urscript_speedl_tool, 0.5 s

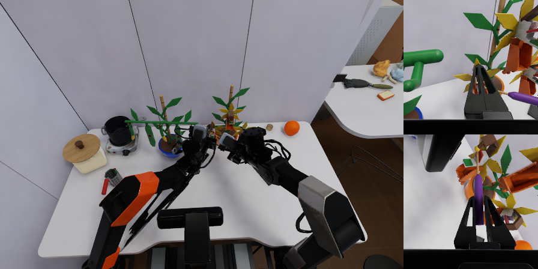R 100 623 472, -40 52 76, 51 -56 65, 12. L 23 590 527, 33 -1 94, 94 -1 -33, 0. Camera 814, -1 77 64, 100 1 0

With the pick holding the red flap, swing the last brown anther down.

speedl(in_tool([0.002, 0.009, 0.003, 0.00, 0.00, 0.00]), a=5) # right
rq_move(255) # right
speedl(in_tool([0.003, 0.005, 0.026, 0.00, 0.00, 0.00]), a=5) # left
rq_move(255) # left
